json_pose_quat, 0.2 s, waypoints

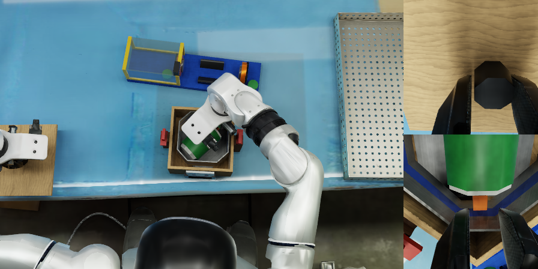R 329 -28 72, -3 4 -100, 67 74 1, 21. L 204 381 73, -1 0 -100, -99 -13 1, 26. Camera 81 -17 955, 24 2 -97, 10 -99 0
{"right": {"position": [0.329, -0.028, 0.072], "rotation": [0.023, -0.357, -0.934, -0.014], "gripper": 0.021}, "left": {"position": [0.204, 0.381, 0.073], "rotation": [0.005, 0.750, -0.661, -0.005], "gripper": 0.026}}

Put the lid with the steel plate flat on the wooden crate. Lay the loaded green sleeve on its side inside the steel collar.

{"right": {"position": [0.325, -0.028, 0.110], "rotation": [0.030, -0.363, -0.931, -0.019]}, "left": {"gripper": 0.000}}
